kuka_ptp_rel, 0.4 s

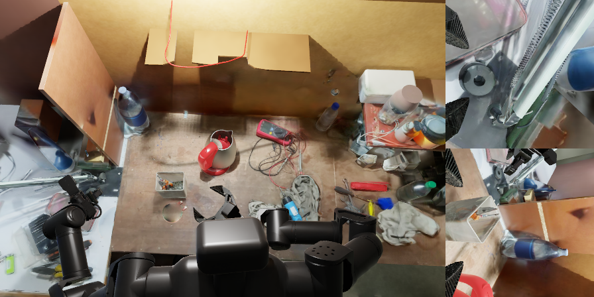R joints -32 -47 88 -130 -41 9 -36, 301 89 246, 60 72 -34, 76 -65 -2, 95. L joints 11 39 23 -91 70 58 36, 352 573 66, 35 29 -89, 58 -82 -4, 68. Camera 39 19 1462, 34 -2 -94, -4 -100 1

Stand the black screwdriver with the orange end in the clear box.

L: PTP_REL {A1 4.60, A2 11.95, A3 -5.03, A4 -0.16, A5 -3.62, A6 4.28, A7 -14.55}
